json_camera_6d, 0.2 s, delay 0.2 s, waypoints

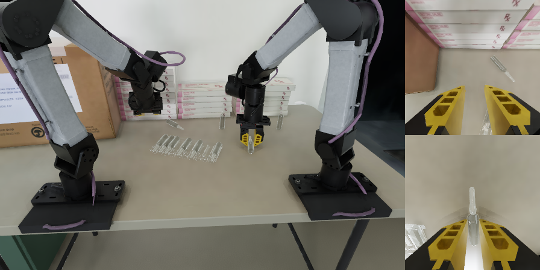R 159 25 780, 2 89 46, 99 5 -14, 17. L -185 -78 819, -10 35 93, 99 -6 13, 32. Camera 411, 0 -88 -47
{"right": {"position": [0.159, 0.025, 0.780], "rotation": [0.148, -0.452, 0.879, 0.989, 0.054, -0.139], "gripper": 0.017}, "left": {"position": [-0.185, -0.078, 0.819], "rotation": [-0.104, -0.936, 0.336, 0.989, -0.063, 0.132], "gripper": 0.032}}

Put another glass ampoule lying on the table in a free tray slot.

{"right": {"position": [0.137, -0.003, 0.761], "rotation": [-0.149, -0.462, 0.874, 0.989, -0.071, 0.131], "gripper": 0.002}, "left": {"position": [-0.185, -0.078, 0.819], "rotation": [-0.105, -0.936, 0.336, 0.989, -0.064, 0.130], "gripper": 0.032}}
